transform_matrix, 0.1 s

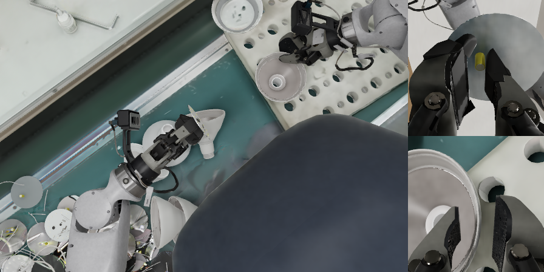R 349 -335 101, 42 70 -58, 68 -66 -31, 24. L 326 -54 235, 5 -98 20, 2 20 98, 6. Camera 190 25 1049, 13 -10 -99, -62 -78 0
right matrix: 0.598 0.682 0.420 0.349 0.267 -0.664 0.698 -0.335 0.755 -0.306 -0.580 0.101; gripper: 0.024
left matrix: 0.998 0.021 0.053 0.326 0.048 0.199 -0.979 -0.054 -0.031 0.980 0.197 0.235; gripper: 0.006

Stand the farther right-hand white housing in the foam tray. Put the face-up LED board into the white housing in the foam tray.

right matrix: 0.599 0.682 0.419 0.349 0.269 -0.665 0.697 -0.335 0.754 -0.305 -0.582 0.102; gripper: 0.028
left matrix: 0.998 0.020 0.053 0.326 0.048 0.198 -0.979 -0.054 -0.030 0.980 0.197 0.236; gripper: 0.000
